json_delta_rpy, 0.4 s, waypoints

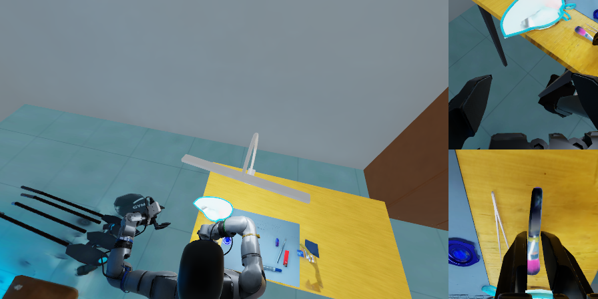R 207 26 17, 0 -1 -100, 21 98 -1, 14. L 293 228 133, 38 -67 -64, -86 -50 2, 82. Camera -56 -37 1079, 62 -1 -78, 1 -100 2

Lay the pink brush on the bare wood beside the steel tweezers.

{"right": {"position": {"x": -0.8, "y": -2.8, "z": -3.1}, "rotation": {"roll": 0.0, "pitch": -0.1, "yaw": 0.2}, "grip": 0.00}, "left": {"position": {"x": -0.2, "y": 0.6, "z": -0.5}, "rotation": {"roll": 0.3, "pitch": 0.1, "yaw": -0.3}}}
